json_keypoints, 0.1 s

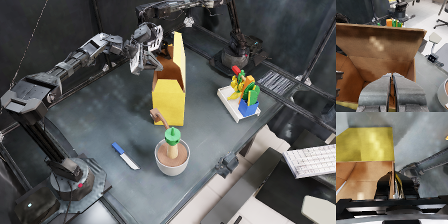R 106 -102 213, -33 -30 -90, 67 -75 1, 3. L 22 25 286, -55 -63 -54, -76 65 1, 0. Camera -510 512 918, 45 -44 -78, -71 -71 0
{"right": {"points": [144.7, -66.9, 320.8, 98.2, -94.0, 213.0, 113.2, -110.8, 213.1]}, "left": {"points": [88.4, 100.5, 350.7, 14.7, 31.0, 285.6, 29.8, 18.0, 285.5]}}

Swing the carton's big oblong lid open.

{"right": {"points": [142.5, -68.7, 321.2, 97.4, -96.2, 213.0, 110.7, -111.1, 213.1]}, "left": {"points": [65.9, 82.6, 351.5, -7.2, 12.5, 286.4, 8.0, -0.5, 286.4]}}
